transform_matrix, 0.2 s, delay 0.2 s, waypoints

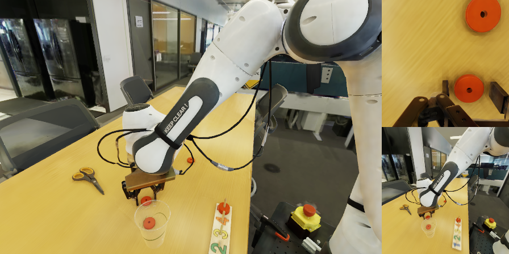R 542 191 11, 0 0 -100, 42 91 0, 53. Camera 118 447 532, 60 -67 -44, -73 -68 4
matrix: -0.910 0.416 -0.003 0.542 0.416 0.910 0.001 0.191 0.004 0.000 -1.000 0.011; gripper: 0.053

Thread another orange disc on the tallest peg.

matrix: -0.912 0.410 -0.004 0.542 0.410 0.912 0.000 0.191 0.004 -0.002 -1.000 0.014; gripper: 0.009
